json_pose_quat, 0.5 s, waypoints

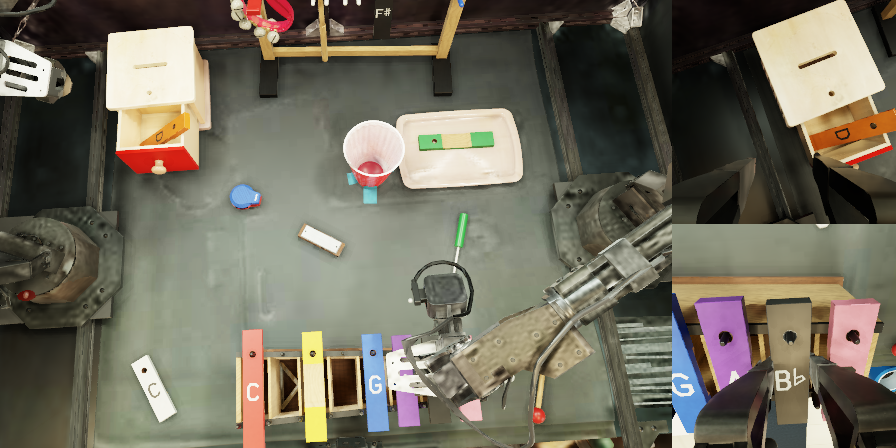R -209 -121 130, 0 0 -100, 0 -100 0, 26. L 216 390 236, 41 -15 -90, -34 -94 0, 42. Camera -201 6 854, 28 0 -96, -6 -100 -1
{"right": {"position": [-0.209, -0.121, 0.130], "rotation": [0.001, -1.000, -0.001, 0.000], "gripper": 0.026}, "left": {"position": [0.216, 0.390, 0.236], "rotation": [0.040, 0.961, -0.167, 0.218], "gripper": 0.042}}

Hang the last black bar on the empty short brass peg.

{"right": {"position": [-0.210, -0.119, 0.147], "rotation": [0.004, -1.000, -0.005, 0.005], "gripper": 0.000}, "left": {"position": [0.216, 0.390, 0.237], "rotation": [0.039, 0.961, -0.167, 0.218], "gripper": 0.043}}
